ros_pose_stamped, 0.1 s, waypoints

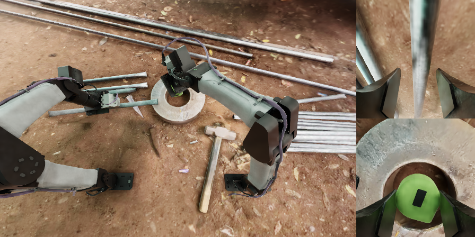R 434 22 97, 47 41 -78, 62 -78 -4, 62. L 349 406 58, 22 -9 -97, -97 -12 -21, 55. Camera 93 1 612, 33 1 -94, 1 -100 0
right_pose: {position: {x: 0.4342, y: 0.0220, z: 0.0972}, orientation: {x: -0.894, y: -0.305, z: -0.304, w: 0.127}}
right_gripper: {position: 0.0615}
left_pose: {position: {x: 0.3493, y: 0.4061, z: 0.0584}, orientation: {x: -0.739, y: 0.663, z: -0.113, w: 0.038}}
left_gripper: {position: 0.0547}

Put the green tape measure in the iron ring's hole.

right_pose: {position: {x: 0.4335, y: 0.0272, z: 0.0536}, orientation: {x: -0.898, y: -0.313, z: -0.284, w: 0.125}}
right_gripper: {position: 0.0448}
left_pose: {position: {x: 0.3486, y: 0.4032, z: 0.0460}, orientation: {x: -0.740, y: 0.662, z: -0.117, w: 0.027}}
left_gripper: {position: 0.0553}
